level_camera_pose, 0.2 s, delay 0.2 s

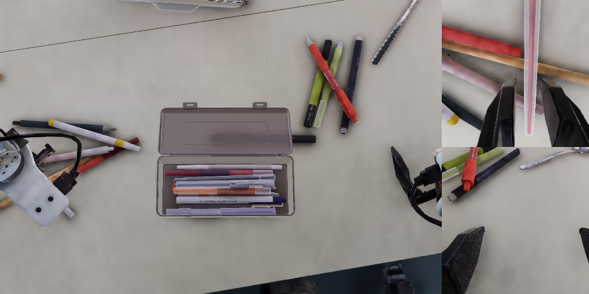R 282 809 177, -26 44 86, 92 -15 36, 82. L -266 830 133, 1 100 1, -71 1 -70, 21. Camera 844, 0 98 21, 100 0 0
R570702294474544586592485536082 L434708283501600501429501430021

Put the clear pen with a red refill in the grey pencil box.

L433707283501600500429500430000
